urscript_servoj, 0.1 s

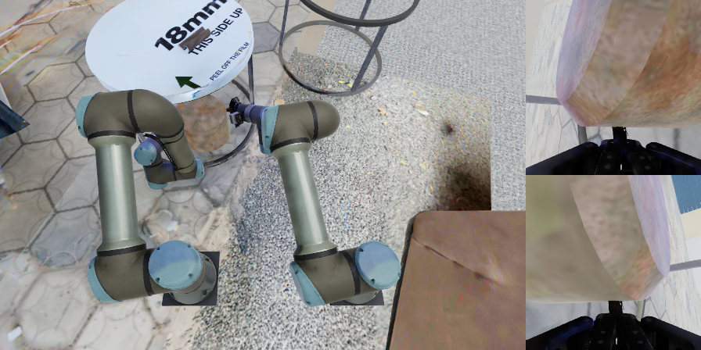R joints 102 -16 77 -204 -62 85, 769 186 153, 58 62 -53, 54 20 82, 0. L joints 98 -22 108 -233 -102 -97, 675 433 151, 84 -8 -53, -54 -20 -82, 0. Camera -151 47 1236, 47 -1 -88, 0 -100 2
servoj([1.7830, -0.2839, 1.3464, -3.5527, -1.0740, 1.4914]) # right
rq_move(255) # right
servoj([1.7164, -0.3845, 1.8805, -4.0748, -1.7786, -1.6888]) # left
rq_move(255) # left

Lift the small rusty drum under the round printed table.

servoj([1.8007, -0.2599, 1.3160, -3.5524, -1.0705, 1.4974]) # right
rq_move(254) # right
servoj([1.7230, -0.3624, 1.8530, -4.0743, -1.8015, -1.6790]) # left
rq_move(254) # left
